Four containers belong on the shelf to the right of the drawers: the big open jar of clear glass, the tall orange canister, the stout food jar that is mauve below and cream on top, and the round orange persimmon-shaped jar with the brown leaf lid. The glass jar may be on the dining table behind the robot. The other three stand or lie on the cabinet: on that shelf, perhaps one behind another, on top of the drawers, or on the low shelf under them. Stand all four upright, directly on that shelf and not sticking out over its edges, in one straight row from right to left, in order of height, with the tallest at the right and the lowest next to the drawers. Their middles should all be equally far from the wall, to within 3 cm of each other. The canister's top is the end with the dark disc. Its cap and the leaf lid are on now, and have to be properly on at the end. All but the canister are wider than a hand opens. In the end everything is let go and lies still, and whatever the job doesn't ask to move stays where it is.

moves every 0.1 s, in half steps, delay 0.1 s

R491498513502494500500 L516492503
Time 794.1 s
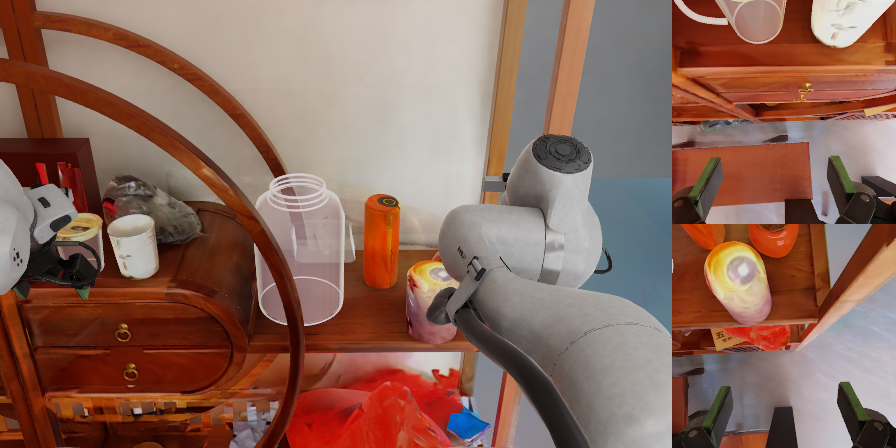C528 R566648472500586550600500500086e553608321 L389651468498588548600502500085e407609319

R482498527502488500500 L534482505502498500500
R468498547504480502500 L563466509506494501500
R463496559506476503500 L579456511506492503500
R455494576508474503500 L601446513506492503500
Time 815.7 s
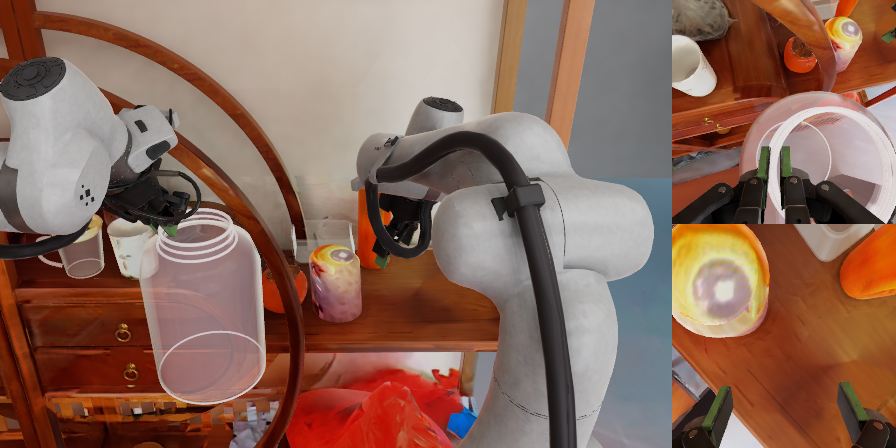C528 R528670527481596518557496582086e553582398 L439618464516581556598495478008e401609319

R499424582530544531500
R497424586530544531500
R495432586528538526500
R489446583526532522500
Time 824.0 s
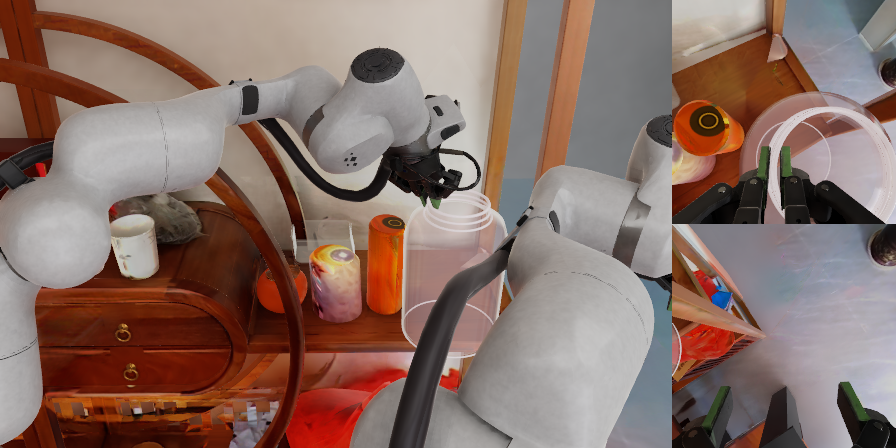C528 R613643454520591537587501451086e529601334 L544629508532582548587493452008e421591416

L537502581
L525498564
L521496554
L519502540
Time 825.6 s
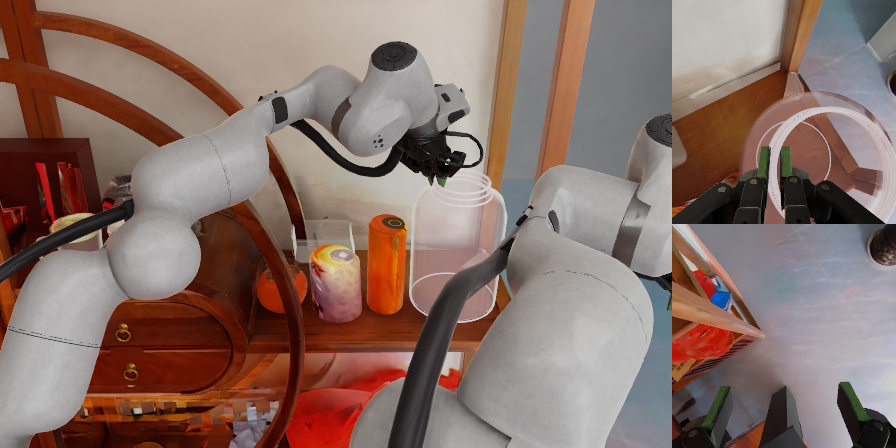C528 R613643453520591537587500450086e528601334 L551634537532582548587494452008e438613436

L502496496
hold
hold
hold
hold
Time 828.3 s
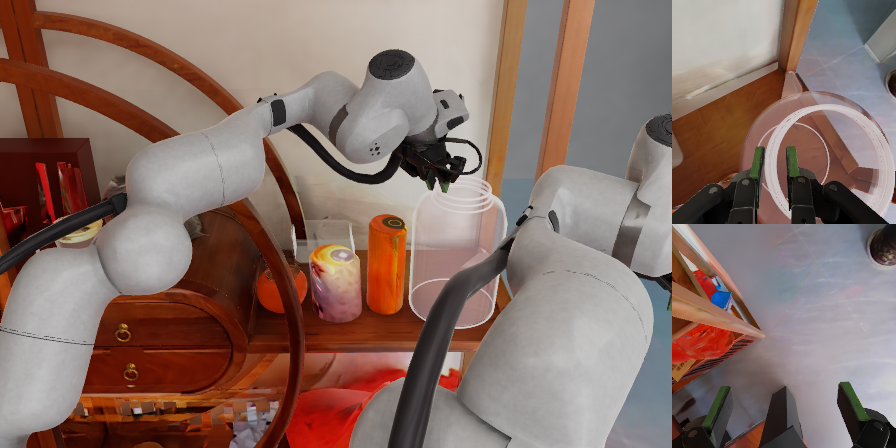C528 R613643453520591537587500450086e528601334 L551636537533581549587494451022e436611435

L498488498500500502512
L498472500
L496452498
L496446496
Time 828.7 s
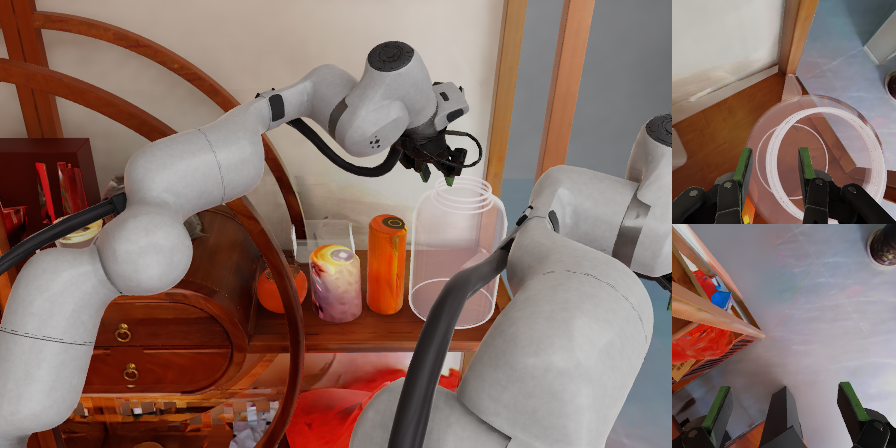C528 R613643453520591537587500450086e528601334 L551631536533581549587494451039e436611434

L489460487
L482478478498498504500
L469494465500496504509
L464494455500496504509
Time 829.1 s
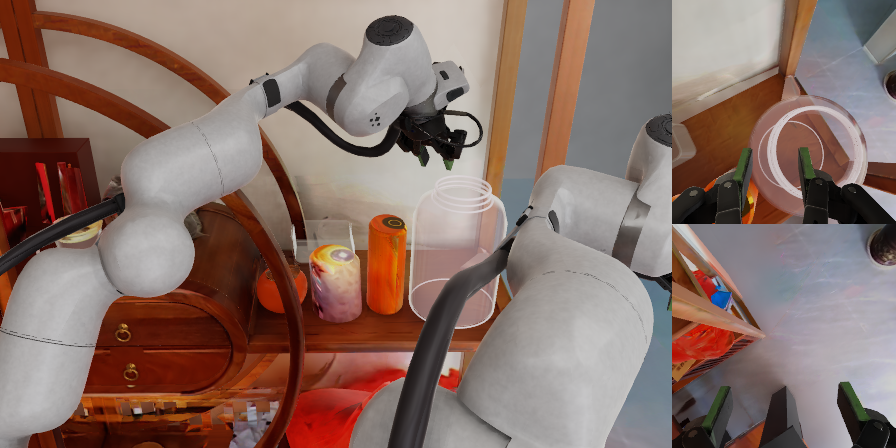C528 R613643453520591537587500450086e528601334 L548622533532581549587495452040e436608431

L448496431500494504519
L435494418500494504511
L424492405501492506521
L422490401501492506511
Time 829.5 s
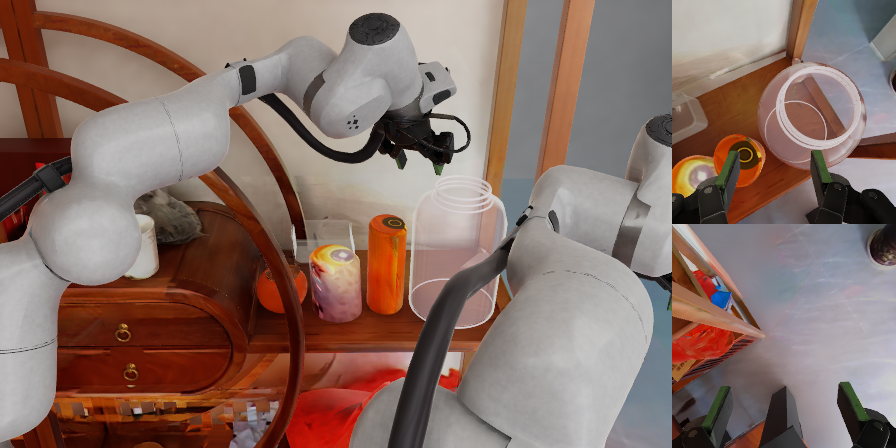C528 R613643453520591537587500450086e528601334 L538619519528581551589497455060e424594418

L437492416500494504522
L447496435500496502513
L464498457500498502514
L471500465500498502506
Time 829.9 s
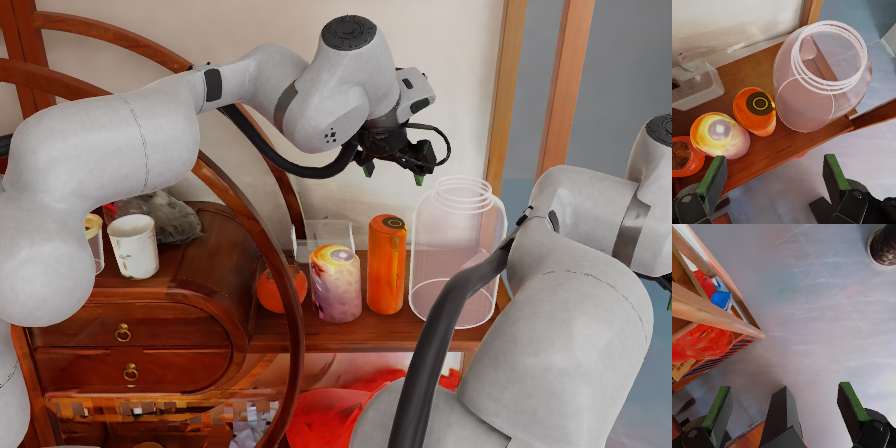C528 R613643453520591537587500450086e528601334 L527617504524582552591499459079e419583395

L486500481
L494502496
L500504502
hold
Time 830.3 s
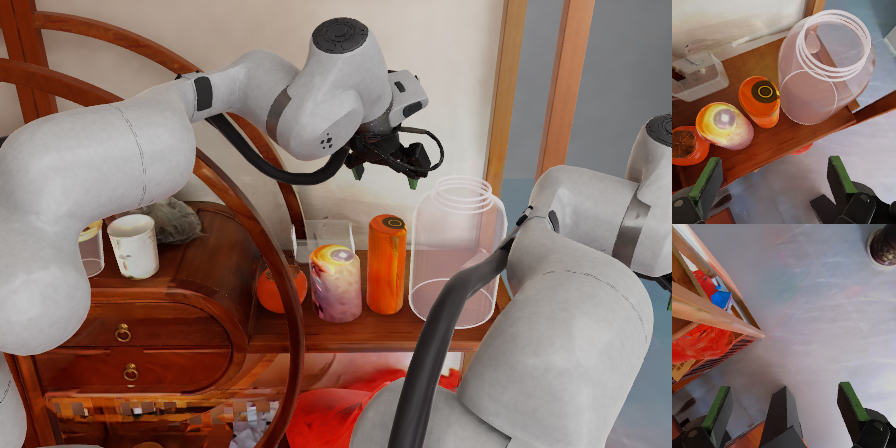C528 R613643453520591537587500450086e528601334 L523616499523582553592499460085e420583385

hold
hold
hold
hold
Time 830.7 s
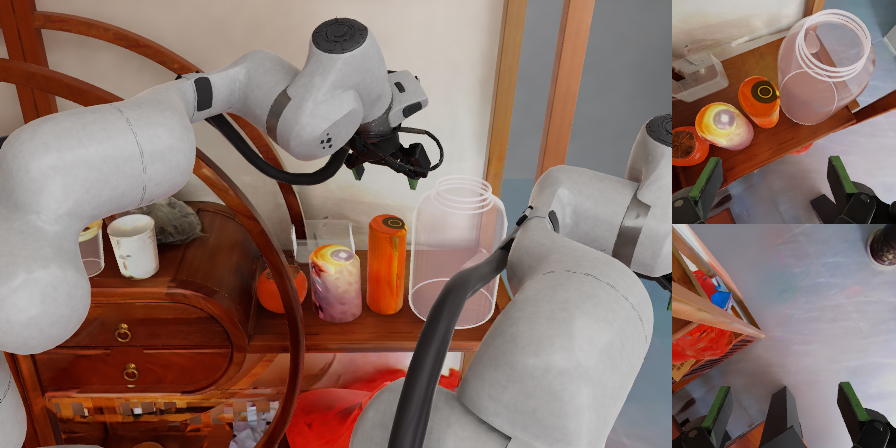C528 R613643453520591537587500450086e528601334 L523617499523582553592500460085e420583385

hold
hold
hold
hold
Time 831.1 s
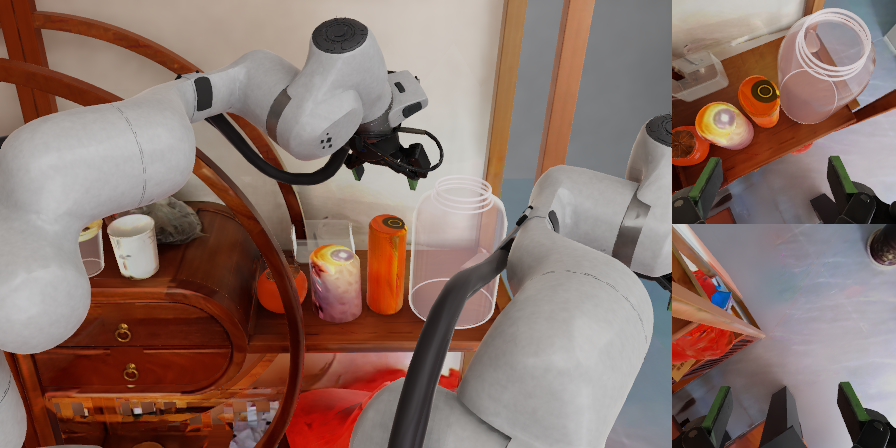C528 R613643453520591537587500450086e528601334 L523617499523582552592500460085e420583386

hold
hold
hold
hold
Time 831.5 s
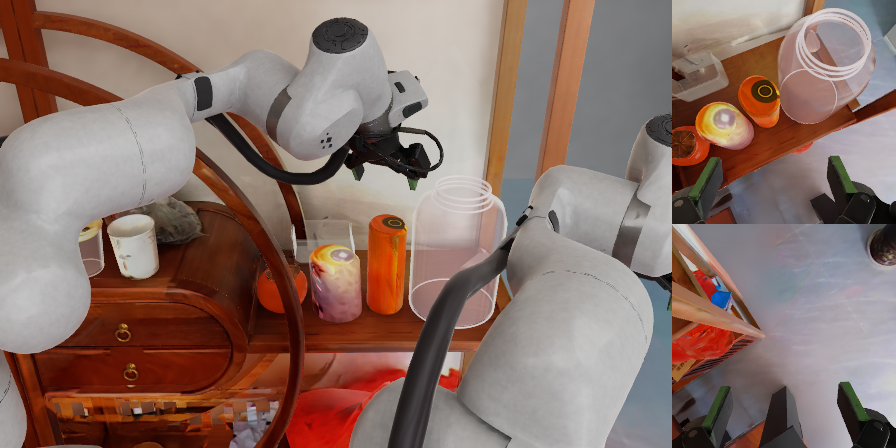C528 R613643453520591537587500450086e528601334 L523617499523582552592500460085e420583386

done
